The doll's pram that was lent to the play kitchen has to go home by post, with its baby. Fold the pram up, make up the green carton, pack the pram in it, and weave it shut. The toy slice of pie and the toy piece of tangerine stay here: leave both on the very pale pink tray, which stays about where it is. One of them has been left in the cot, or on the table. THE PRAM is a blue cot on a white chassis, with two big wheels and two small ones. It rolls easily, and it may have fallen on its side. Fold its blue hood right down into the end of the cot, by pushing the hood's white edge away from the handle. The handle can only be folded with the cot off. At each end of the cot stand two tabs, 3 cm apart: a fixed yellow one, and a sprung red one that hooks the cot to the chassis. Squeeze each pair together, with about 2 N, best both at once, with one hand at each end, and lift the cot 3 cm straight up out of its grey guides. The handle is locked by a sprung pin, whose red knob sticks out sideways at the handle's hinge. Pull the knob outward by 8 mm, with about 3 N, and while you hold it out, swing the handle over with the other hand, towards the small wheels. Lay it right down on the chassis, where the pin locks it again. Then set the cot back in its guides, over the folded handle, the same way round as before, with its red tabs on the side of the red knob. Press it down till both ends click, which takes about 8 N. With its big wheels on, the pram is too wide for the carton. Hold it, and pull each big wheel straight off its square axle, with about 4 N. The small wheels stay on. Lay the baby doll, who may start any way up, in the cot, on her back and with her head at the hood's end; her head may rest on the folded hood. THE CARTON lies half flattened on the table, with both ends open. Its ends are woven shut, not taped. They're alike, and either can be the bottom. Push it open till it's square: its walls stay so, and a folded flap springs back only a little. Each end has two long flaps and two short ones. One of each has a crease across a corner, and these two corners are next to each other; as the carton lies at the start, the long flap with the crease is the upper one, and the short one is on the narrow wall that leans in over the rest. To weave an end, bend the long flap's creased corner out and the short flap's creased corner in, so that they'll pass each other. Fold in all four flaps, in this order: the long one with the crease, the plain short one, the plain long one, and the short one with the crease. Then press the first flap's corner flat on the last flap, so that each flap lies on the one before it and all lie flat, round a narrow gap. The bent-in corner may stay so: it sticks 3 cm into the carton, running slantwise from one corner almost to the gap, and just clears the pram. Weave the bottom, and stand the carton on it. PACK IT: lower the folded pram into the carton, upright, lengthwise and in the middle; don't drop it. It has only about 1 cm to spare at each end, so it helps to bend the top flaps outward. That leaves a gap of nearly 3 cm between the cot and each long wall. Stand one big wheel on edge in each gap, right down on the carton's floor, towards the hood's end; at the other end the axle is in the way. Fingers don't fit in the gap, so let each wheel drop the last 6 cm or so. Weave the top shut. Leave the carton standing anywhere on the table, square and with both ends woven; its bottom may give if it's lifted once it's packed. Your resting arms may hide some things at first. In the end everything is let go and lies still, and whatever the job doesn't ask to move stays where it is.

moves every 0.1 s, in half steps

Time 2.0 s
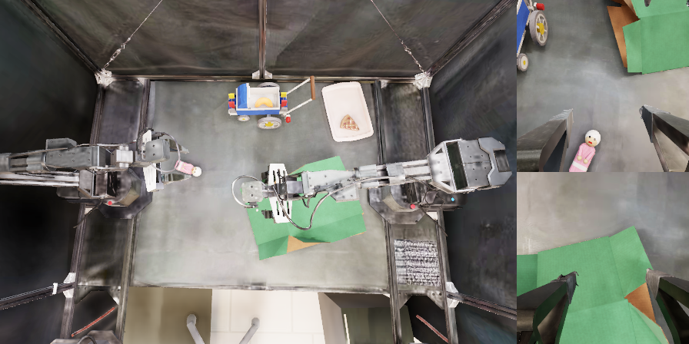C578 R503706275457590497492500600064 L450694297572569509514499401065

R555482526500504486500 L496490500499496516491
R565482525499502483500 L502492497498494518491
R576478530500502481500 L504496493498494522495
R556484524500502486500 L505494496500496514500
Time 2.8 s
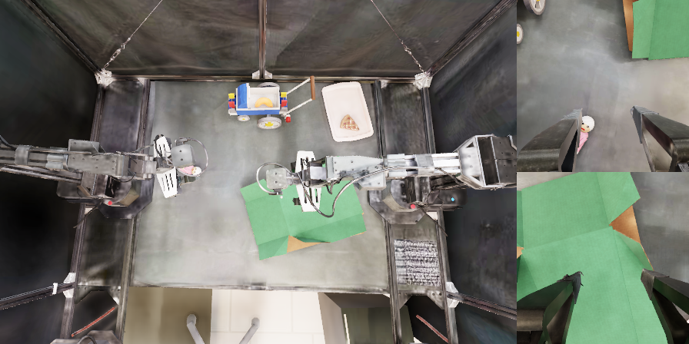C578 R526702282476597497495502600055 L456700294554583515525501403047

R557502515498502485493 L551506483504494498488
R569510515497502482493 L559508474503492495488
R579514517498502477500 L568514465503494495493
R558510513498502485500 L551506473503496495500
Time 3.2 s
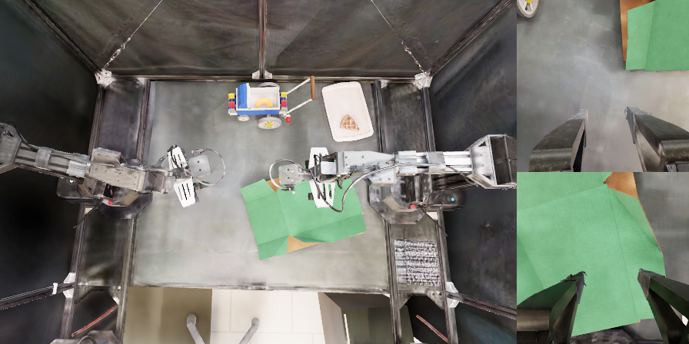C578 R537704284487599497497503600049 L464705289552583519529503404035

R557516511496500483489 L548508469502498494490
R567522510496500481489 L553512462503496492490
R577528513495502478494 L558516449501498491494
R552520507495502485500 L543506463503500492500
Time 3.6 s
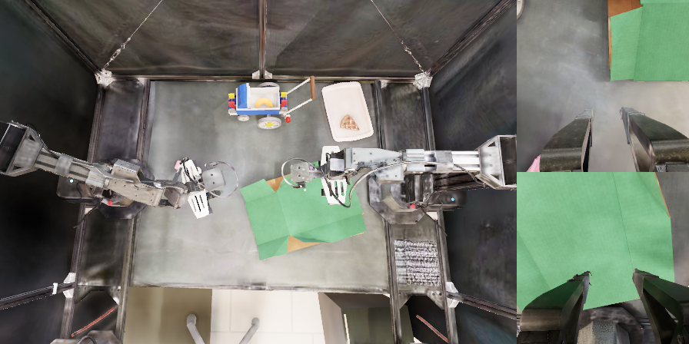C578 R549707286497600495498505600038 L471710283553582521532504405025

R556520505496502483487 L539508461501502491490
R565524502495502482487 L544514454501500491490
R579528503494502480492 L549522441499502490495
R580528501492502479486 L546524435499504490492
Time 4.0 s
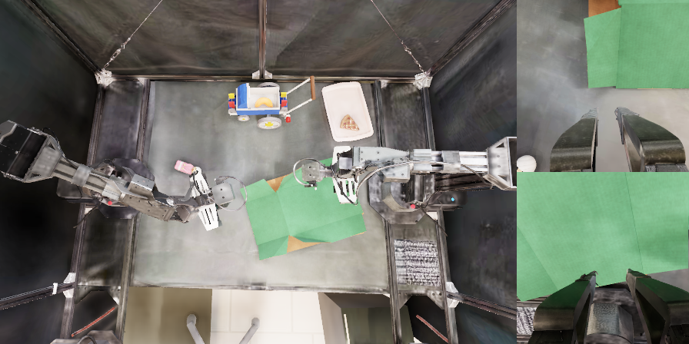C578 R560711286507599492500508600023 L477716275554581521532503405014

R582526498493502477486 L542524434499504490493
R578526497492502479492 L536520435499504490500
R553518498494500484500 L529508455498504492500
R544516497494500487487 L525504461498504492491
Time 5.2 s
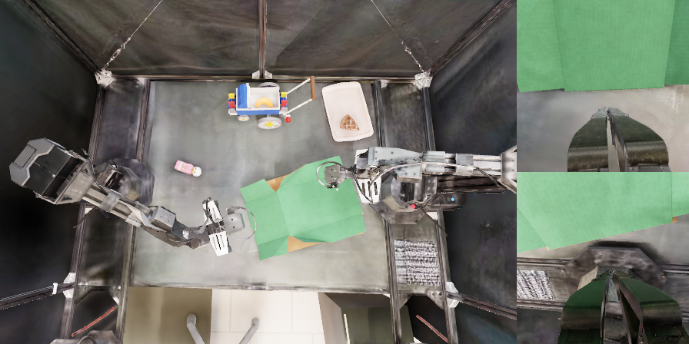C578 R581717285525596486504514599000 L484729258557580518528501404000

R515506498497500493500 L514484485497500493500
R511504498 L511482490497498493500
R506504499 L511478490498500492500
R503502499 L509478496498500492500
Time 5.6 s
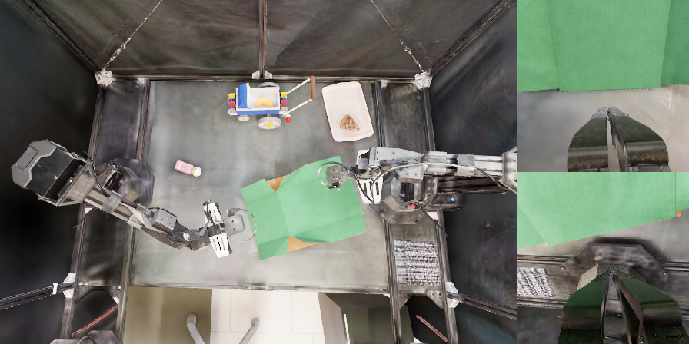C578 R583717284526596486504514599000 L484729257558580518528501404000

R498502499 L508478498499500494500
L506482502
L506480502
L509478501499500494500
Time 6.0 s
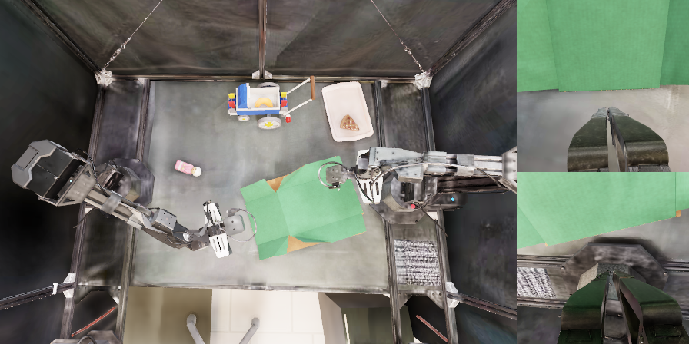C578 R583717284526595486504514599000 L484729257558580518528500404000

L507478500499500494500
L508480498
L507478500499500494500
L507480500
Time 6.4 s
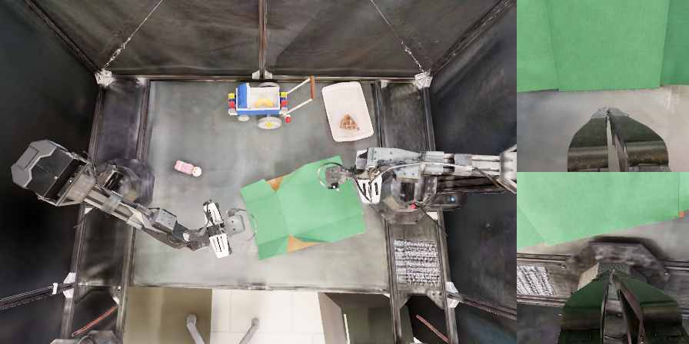C578 R583718284528595485504514599000 L484729257558580518528500404000

L507478500499500494500
L509480501
L509480501
L507480500
L507480500
L507478500499500494500
L507478500499500494500
L509480501
L507480500
L507478500499500494500
L507480500
L507480500
L507480500
L507480500
L507480500
L507480500
L506480502
L507480500
L507484500
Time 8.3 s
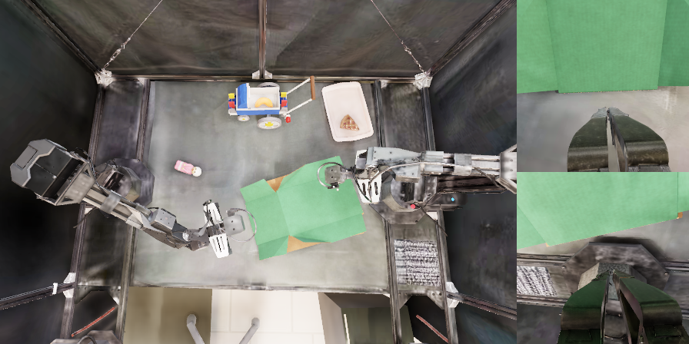C578 R582717284527595485504515599000 L484728257559579517528500404000

L506488499
L503490499
R504518498 L513518501501498498500
R506538494500500504500 L523546501502498501500
R512540493 L521550501
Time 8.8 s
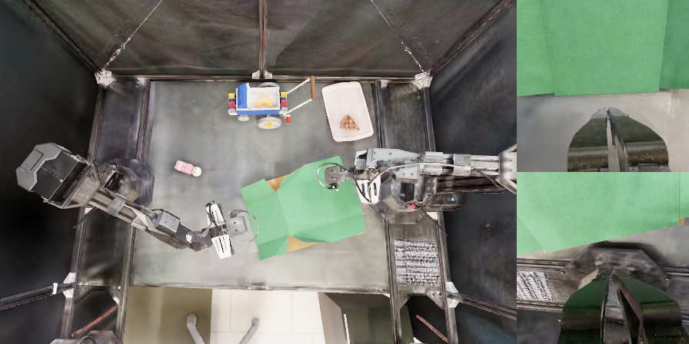C578 R582721284525596485504514599000 L486732256559579518528501404000

R510548492 L521544504
R508560491 L526542504
R509568489 L527540503
R510572488 L525536506
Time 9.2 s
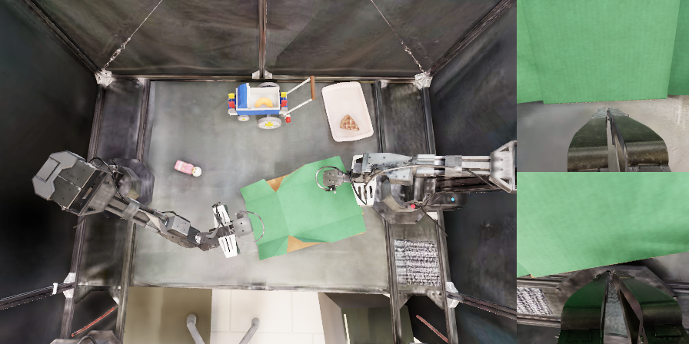C578 R583730283524596485505515599000 L490740256558579518528501404000

R509548489 L521528508
R509524494 L516522508
R486504489499498502500 L512512508
R462496485498498506500 L508504505
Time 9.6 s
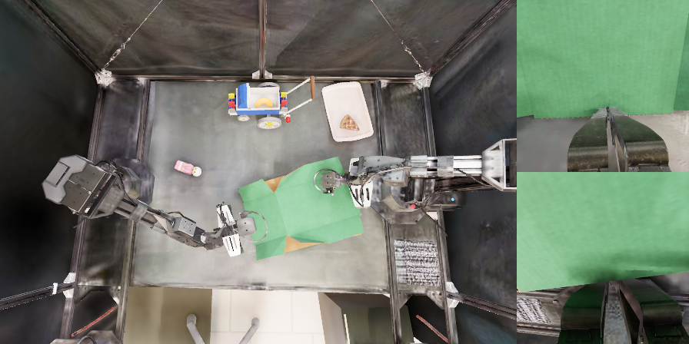C578 R581734282524596484504515599000 L492743257558579518527502404000

R447484483498498515500 L506502506
R445476482495500523500 L506502506
R433466479494502532500 L506502506
R424460475492502535500 L507502507
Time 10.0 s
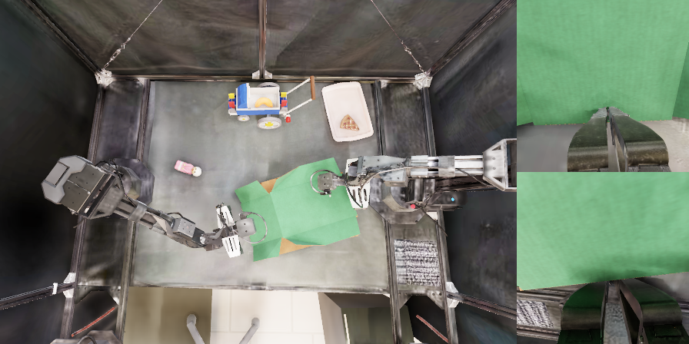C578 R577731281518597483502517599000 L491742256559579518527502404000

R419458474491502532500 L506506509
R420458473491502532500 L507506512
R500500500500500500500 L500500500500500500500
R500500500500500500500
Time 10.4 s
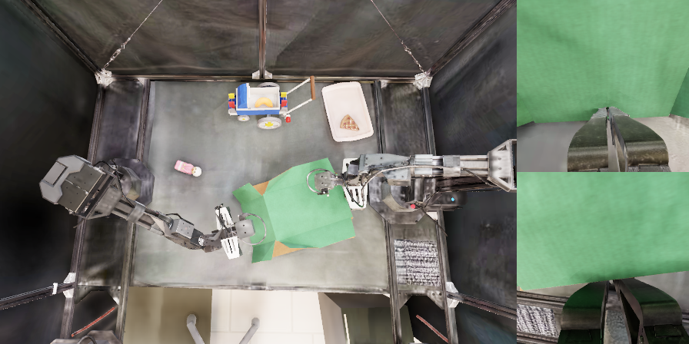C578 R571727280510598481500519598000 L491742255559579518527501404000

R506504502 L499500502
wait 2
L493504503
L488506504
R503502499 L482508505
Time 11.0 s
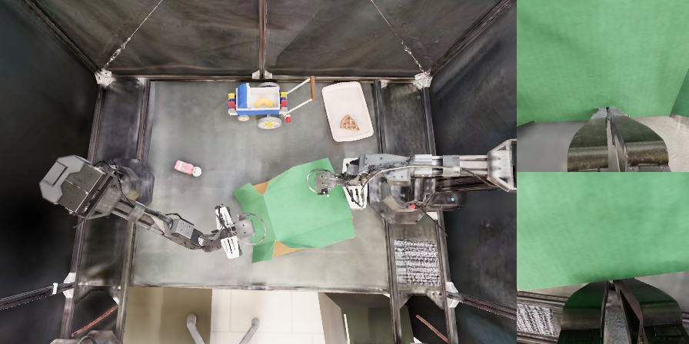C578 R572728280511598481500519598000 L491742255559579518527501404000

L481508504501498503500
L481506504
L479508503
L477508502499498502500
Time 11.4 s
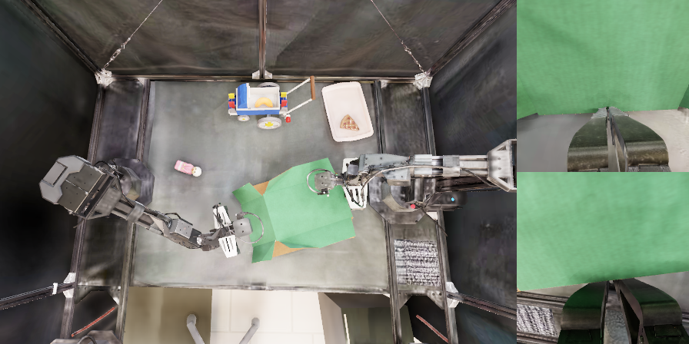C578 R571728280510598481500519598000 L488744256558579518528502404000

L481504500
L488504500
L490508501
L493512500
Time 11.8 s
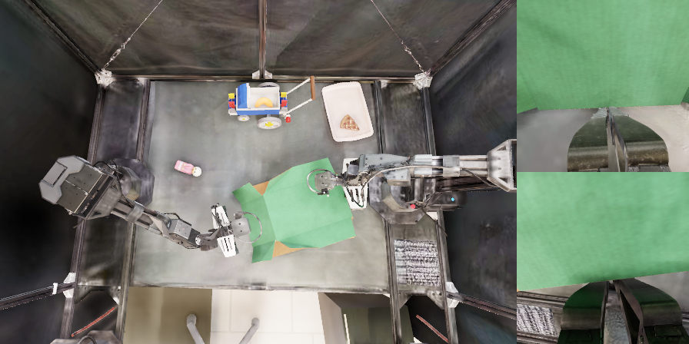C578 R572728280511598481500519598000 L488745256558579518529501404000

L492516502
L491522504
L491524504
L491528504
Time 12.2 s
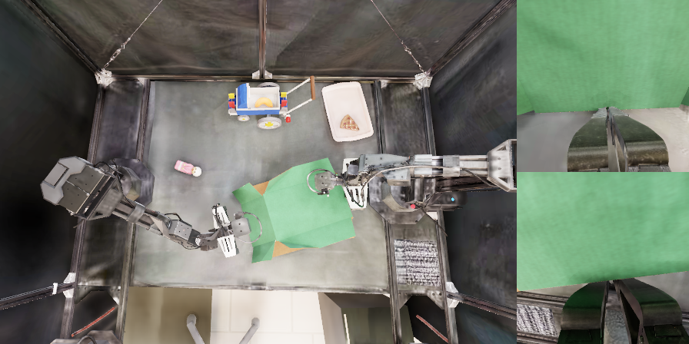C578 R572728280511598481500519598000 L488745256560578518528500404000

L488532504
L500500500500500500500
L500500500
L497502501
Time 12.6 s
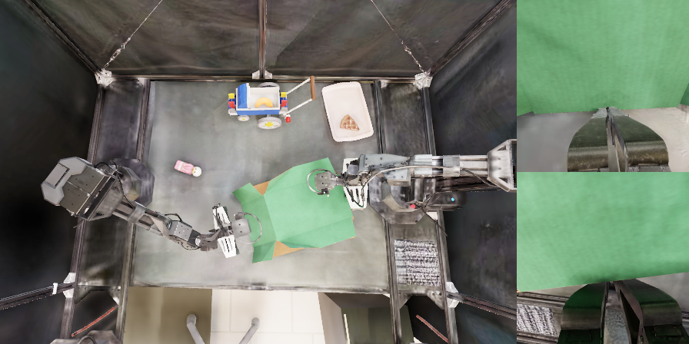C578 R572728280511598481500519598000 L489745256560578518528500404000

hold
hold
L486506503
L475510503
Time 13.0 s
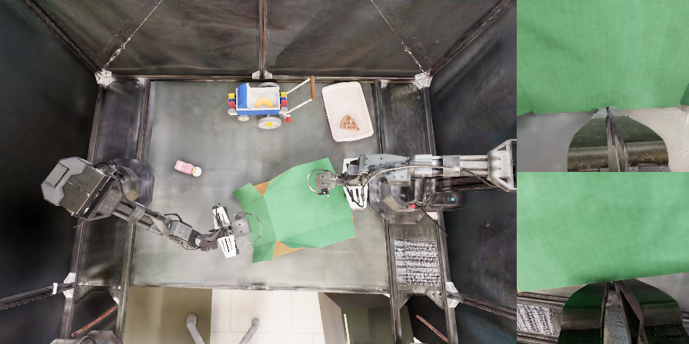C578 R572728280511598481500519598000 L489745256560578517528500404000

L476510504
L480510501
R487504494 L485508502
R471506489499502502500 L485508502
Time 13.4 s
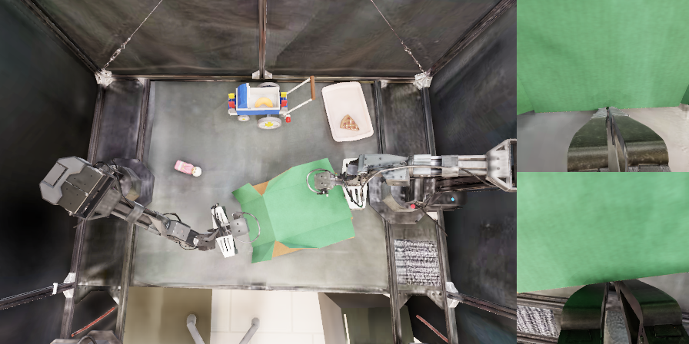C578 R571728280511597481501519598000 L488745256561577517528499404000

R461504487500502504500 L485508502
R450498485499500509500 L486510503
R450486485499500513500 L487510506
R452476486496500517500 L490510505
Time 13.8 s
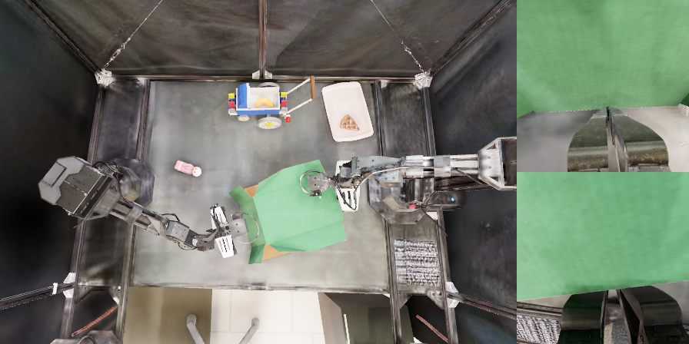C578 R565728278507598480502520598000 L487745255561578517528500404000

R454470487496498517500 L491510504
R455468485496498517500 L490510505
R455468485495496518500 L490510505
R455466485497496519500 L490510505
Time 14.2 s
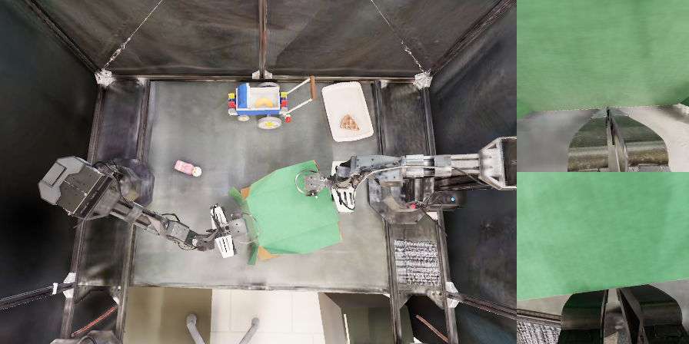C578 R559725276500597477501523597000 L487745255561578517528500404000

R456468486497496519500 L488510504
R458470485496496517500 L490510505
R459474486496496517500 L491510504
R464476486498496515500 L491510504
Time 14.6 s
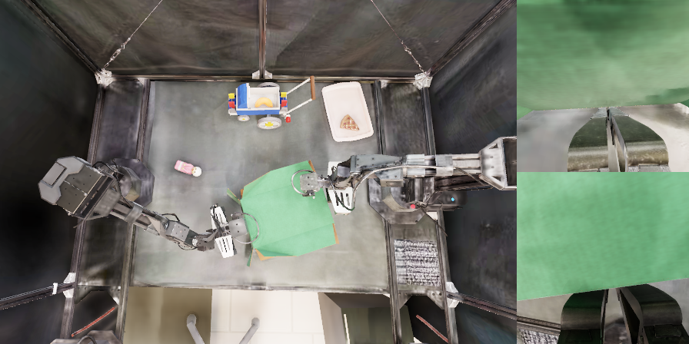C578 R554721274492597475500525597000 L487745255561578517528500404000

R469480490499496513500 L490510505
R473484490498496511500 L490510505
R475486491498496511500 L488510507
R473486490498496511500 L490510505
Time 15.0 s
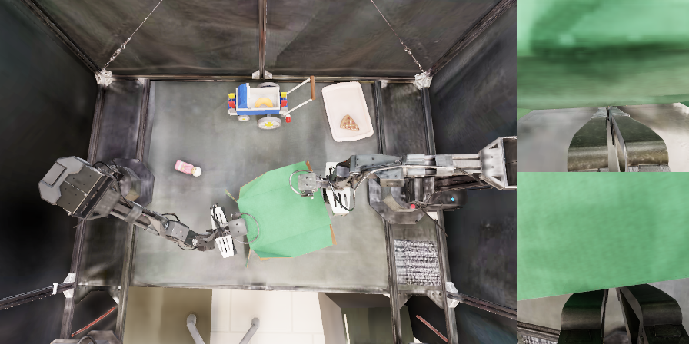C578 R551720274488596474499526597000 L487745255561578517528500404000

R477488492497496508500 L490510505
R483490494498496506500 L488510504
R487492494 L490510505
R489492495 L488510504
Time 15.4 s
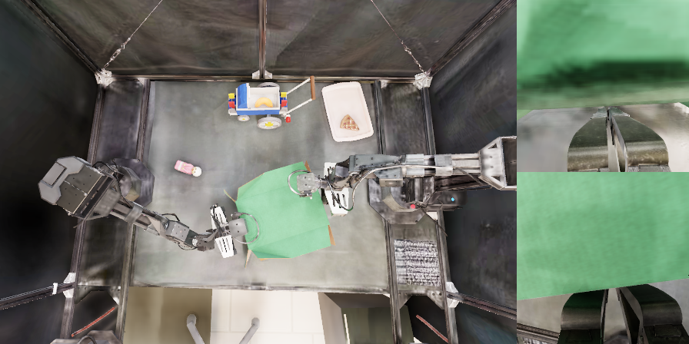C578 R549720273487595473498527596000 L487745255561578517528500404000

R490492496 L488510504
R492494497 L493508503
R494496498501498503500 L498506503
R497496498 L497506501
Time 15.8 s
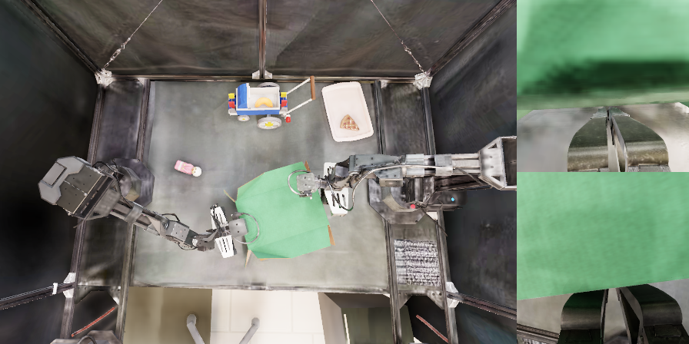C578 R549720273486595473498527596000 L487745255561578517527500404000

R497496498 L498506503
R495496497 L496508502
R497496498 L499506502
R497496498 L497506501
R497496498 L498506503
R497496498 L498506503
R497498498 L497506501
R497496498 L498506503
R497496498 L499506502
R497498498 L497506501
R497498498 L498506503
R496496500 L498506503
R497496498 L496508502
R497496498 L498506503
R497496498 L498508503
R497496498 L499506502
R497496498 L498508503
R497496498 L498506503
R497496498 L499506502
R497498498 L497506501
R497496498 L499506502
R497498498 L498508503
R497498498 L499506502
R497496498 L496506502
R499512497 L497506501
R501526498 L496506502
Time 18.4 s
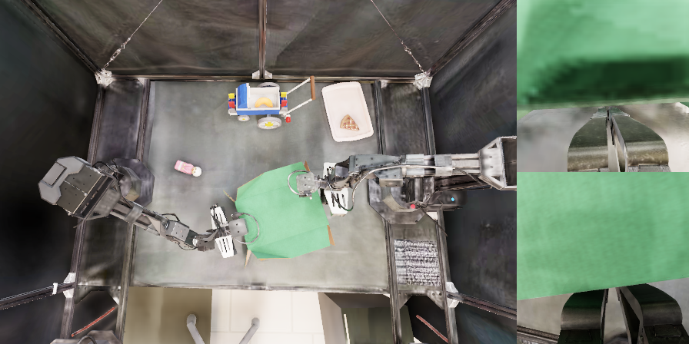C578 R548720273485595474497526596000 L487745255560578517528500404000

R507540500 L498506503
R510542499 L498506503
R507530500 L498508503
R506516499 L496506502
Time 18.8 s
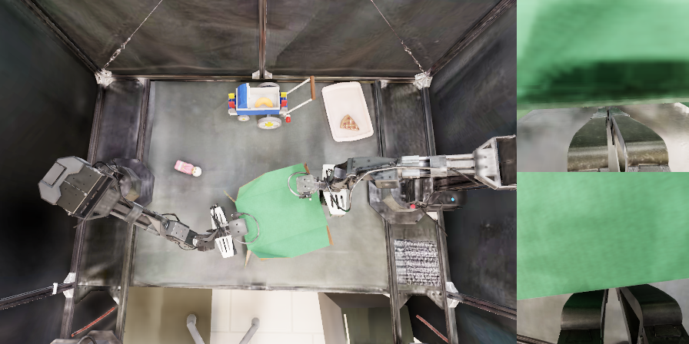C578 R549725273485595474497526596000 L487745255560578517528500404000

R519502503 L498506503
R535496508 L497506501
R524476492 L492484509499498513500
R503458476501498503500 L489460514497496524500
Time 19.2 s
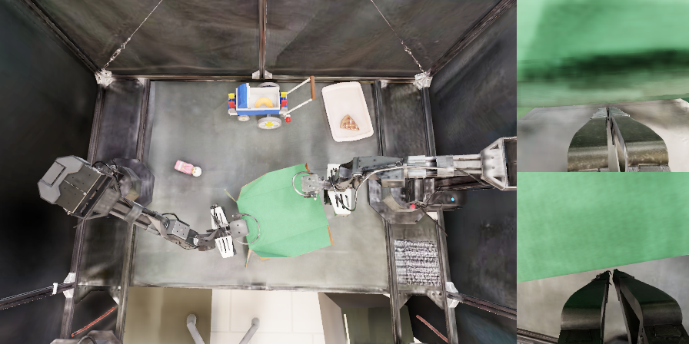C578 R552724273485595473497526596000 L486744256556581517526503403000

R497460460 L489444529490492527500
R496464455 L493436536486490526500
R507482455500498500500 L494442546484490528500
R515494458 L495444552484490528500
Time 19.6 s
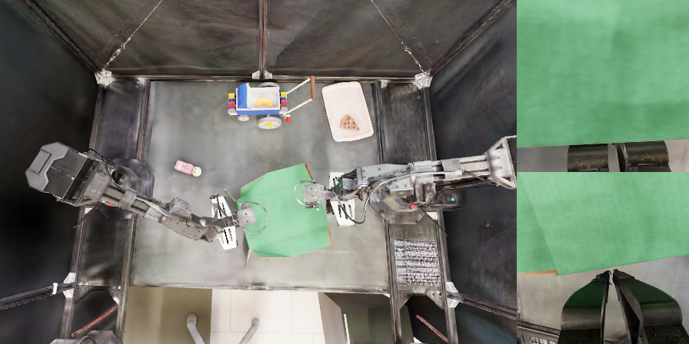C578 R553719265485595473497526596000 L483736262539591514526504404000

R488496456500506500500 L486466541489500517500
R459496457499512502500 L473486530495510508500
R444496457496518502500 L466496523496520502500
R443494459497522505500 L462500526497524501500
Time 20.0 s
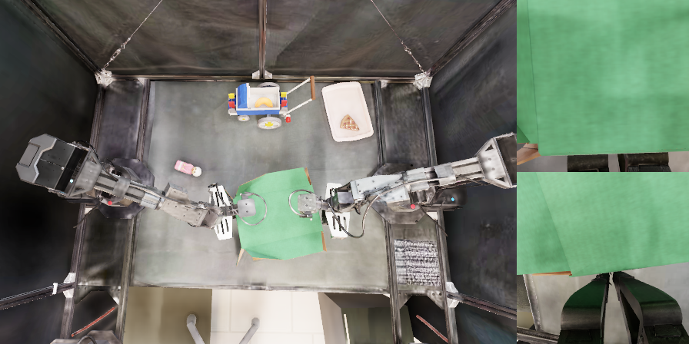C578 R548719257484595473506528596000 L479734267533594508517503401000

R440492460497526505500 L464500534498526499500
R438492460496526507500 L465500537498526499500
R437492462496528507500 L466500538496528500500
R434492462496530507500 L467500541496528500500
